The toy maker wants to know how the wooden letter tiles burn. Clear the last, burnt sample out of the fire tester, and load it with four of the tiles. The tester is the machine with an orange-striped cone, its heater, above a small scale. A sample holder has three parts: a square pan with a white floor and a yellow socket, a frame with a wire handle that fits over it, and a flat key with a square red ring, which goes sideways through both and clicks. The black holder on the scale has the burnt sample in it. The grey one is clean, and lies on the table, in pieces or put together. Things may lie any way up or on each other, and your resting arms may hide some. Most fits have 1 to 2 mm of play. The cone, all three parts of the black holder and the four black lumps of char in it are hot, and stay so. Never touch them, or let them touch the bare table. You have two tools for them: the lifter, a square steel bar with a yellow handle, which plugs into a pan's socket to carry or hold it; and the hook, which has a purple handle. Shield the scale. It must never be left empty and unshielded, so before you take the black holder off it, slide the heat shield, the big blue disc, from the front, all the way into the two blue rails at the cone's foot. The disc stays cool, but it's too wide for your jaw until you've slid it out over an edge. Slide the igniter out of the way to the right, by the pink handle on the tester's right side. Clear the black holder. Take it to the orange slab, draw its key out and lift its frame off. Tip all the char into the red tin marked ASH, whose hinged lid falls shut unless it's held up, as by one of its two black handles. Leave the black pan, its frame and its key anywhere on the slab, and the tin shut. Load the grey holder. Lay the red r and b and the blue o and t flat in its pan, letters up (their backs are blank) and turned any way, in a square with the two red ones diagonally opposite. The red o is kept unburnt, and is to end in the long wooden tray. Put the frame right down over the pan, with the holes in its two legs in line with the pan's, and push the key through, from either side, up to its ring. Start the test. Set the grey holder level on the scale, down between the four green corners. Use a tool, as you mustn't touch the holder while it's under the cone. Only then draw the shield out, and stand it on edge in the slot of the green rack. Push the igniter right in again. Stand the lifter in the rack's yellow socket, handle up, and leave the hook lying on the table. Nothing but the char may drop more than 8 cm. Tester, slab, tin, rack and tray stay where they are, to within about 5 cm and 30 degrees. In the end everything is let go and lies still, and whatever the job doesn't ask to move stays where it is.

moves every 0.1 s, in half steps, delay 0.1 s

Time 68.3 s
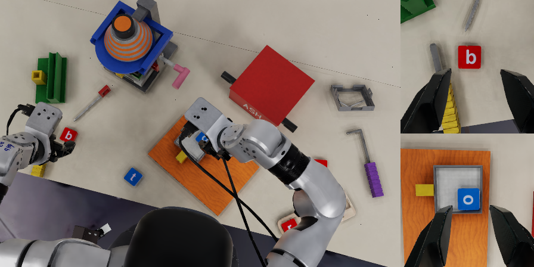C576 R500713300465589528565501576039e546669264 L424719301517591538592499461051e408665247

L497498510
L497494510
L497494510
L497494510
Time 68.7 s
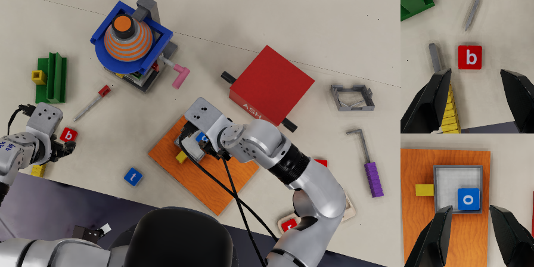C576 R500713300465589528565501576039e546669264 L424720301517591538592498461051e408665247

L498494508
L498496503
L498498503
hold
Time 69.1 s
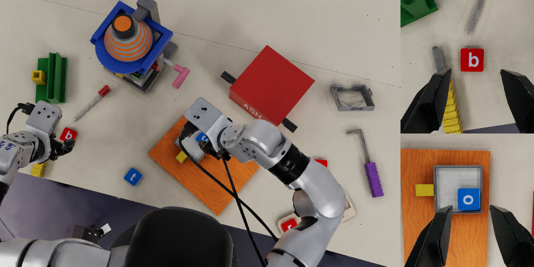C576 R500713300465589528565501576039e546669264 L424719302517590539592500462051e408665247

hold
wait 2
L501510503
L501520505499500502500
L502528508
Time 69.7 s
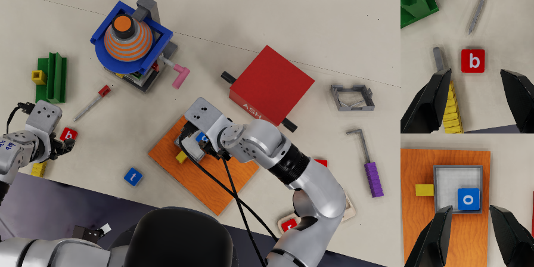C576 R500713300465589528565501576039e546669264 L424720303517590539592500461051e409666248

L501532505
L499534506
L499532506501498503500
L498522503
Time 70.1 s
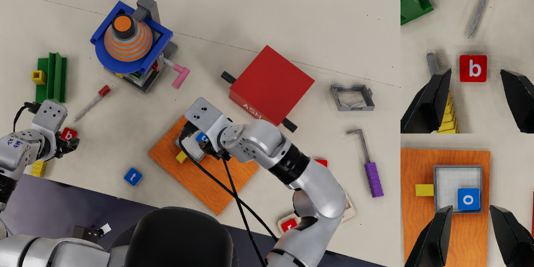C576 R500713300465589528565501576039e546669264 L425725304517591539592500461051e410669249

L498512499
hold
L502502501500500500466
L500502500500500500466
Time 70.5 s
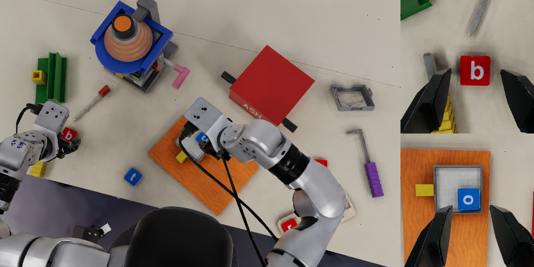C576 R500713300465589528565501576039e546669264 L425727305516591539592500462045e410670250

L500500500500500500479
L500500500500500500489
L500500500500500500489
L500500500500500500489
L500480500
L500460500
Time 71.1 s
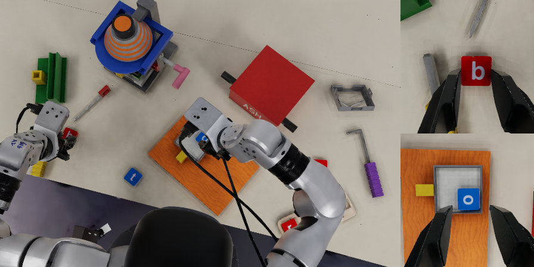C576 R500713300465589528565501576039e546669264 L425727305516591540592501462029e410670250

L503466499
L507480500
L505494499
L504496500
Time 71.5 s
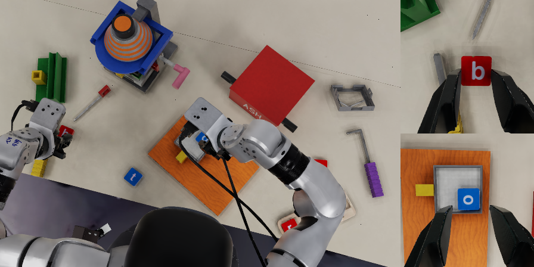C576 R500713300465589528565501576039e546669264 L424723305514591540592502462029e409668250

L504496500
L503498499
hold
hold
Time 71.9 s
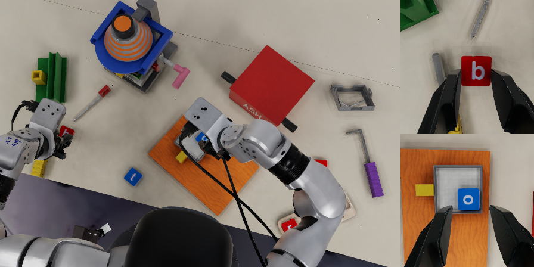C576 R500713300465589528565501576039e546669264 L424722305515591540592502462029e409668250

hold
R520500477500506500514 L515496502498510499490
R541500454502510501514 L530492504496522500490
R550498434501512505508 L539492504496530500490
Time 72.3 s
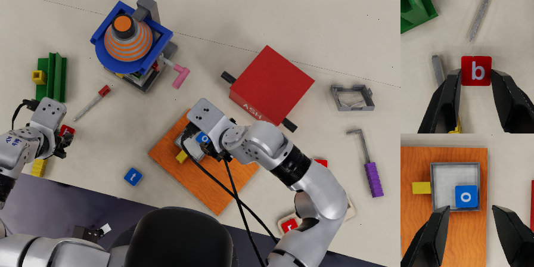C576 R503713299467590530567500574048e548669263 L426721305517590539591501459029e409667250

R526494455504506505500 L522500499495520501490
R523492458503506506500e542482453 L519500499496520502490
R533494452503508506500e545476439 L527496502496524502490
R548502433501512505500 L535492504496528502490
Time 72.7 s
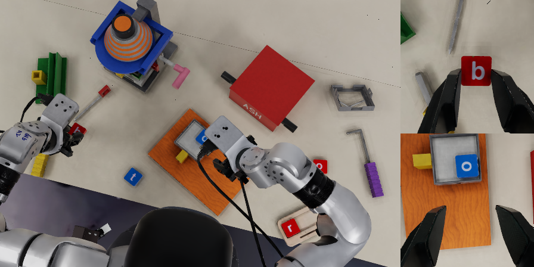C576 R511712291468588535572499569052e556669253 L432720306524591534584498446029e410665254

R520502449500504507500 L521498501496520502490
R523496458504506505500 L517500498495520504490
R533496452504510505500 L523498500495522504490
R553500438505514503500 L532492505496528502490
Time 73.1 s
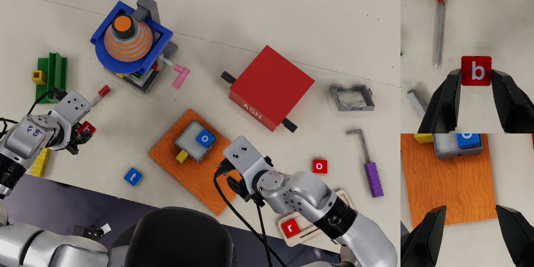C576 R518713281468587537576501565052e563665241 L438718306528591529576497435029e411664257

R527494462507506504500 L517500498496518502490
R524492468509504505500 L517502498495520504490
R532494458508508507500 L526496504496524502490
R551500442506512501500 L534492506496530502490
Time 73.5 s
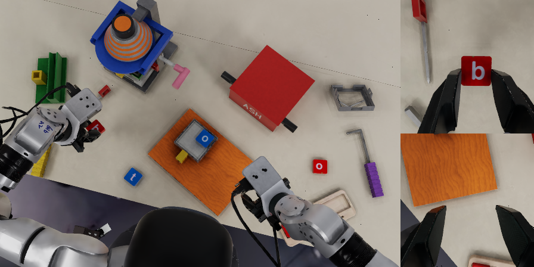C576 R526713272470587540582502558052e565655227 L443717306532592523566495425029e413664261

R537490450512506507500 L532498500494530503490
R532492449512508512500 L531498502494530503490
R539508446505512512500 L530496504495530504490
R524522451494510510500 L517500503498518503490
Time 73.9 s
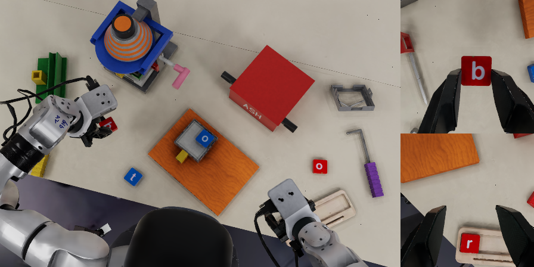C576 R535709267473581551584495553052e557636217 L450715307536592514551493414029e416663265

R517540443478510506500e500518472 L503504502498508503490
R511530458480508502500e498508487 L499504502
R508516475488506500500
R508516475488506500500 L501498505
